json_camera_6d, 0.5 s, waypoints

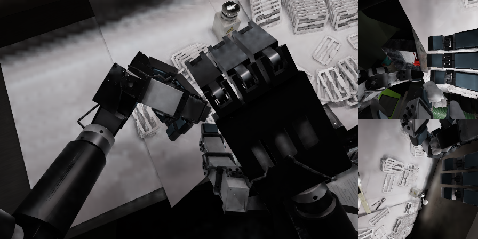R 53 -20 369, -6 -21 98, -10 97 20, 64, tips -113 -59 135, -124 -131 136, -98 -149 137, -74 -168 129. L 38 -15 374, 89 43 17, -12 -14 98, 16, tips -108 70 128, -95 95 123, -68 109 121, -45 126 114. Camera 547, 0 -29 -96
{"right": {"position": [0.053, -0.020, 0.369], "rotation": [0.993, 0.084, 0.083, -0.099, 0.975, 0.200], "gripper": 0.064, "thumb": [-0.113, -0.059, 0.135], "index": [-0.124, -0.131, 0.136], "middle": [-0.098, -0.149, 0.137], "ring": [-0.074, -0.168, 0.129]}, "left": {"position": [0.038, -0.015, 0.374], "rotation": [-0.450, 0.890, 0.073, -0.117, -0.140, 0.983], "gripper": 0.016, "thumb": [-0.108, 0.070, 0.128], "index": [-0.095, 0.095, 0.123], "middle": [-0.068, 0.109, 0.121], "ring": [-0.045, 0.126, 0.114]}}

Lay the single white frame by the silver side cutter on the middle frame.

{"right": {"position": [0.066, -0.021, 0.359], "rotation": [0.993, 0.088, 0.081, -0.103, 0.975, 0.198], "gripper": 0.063, "thumb": [-0.113, -0.059, 0.135], "index": [-0.124, -0.131, 0.136], "middle": [-0.098, -0.148, 0.137], "ring": [-0.074, -0.167, 0.129]}, "left": {"position": [0.038, -0.015, 0.374], "rotation": [-0.447, 0.892, 0.071, -0.123, -0.140, 0.982], "gripper": 0.015, "thumb": [-0.108, 0.069, 0.128], "index": [-0.097, 0.097, 0.123], "middle": [-0.067, 0.107, 0.120], "ring": [-0.046, 0.127, 0.114]}}
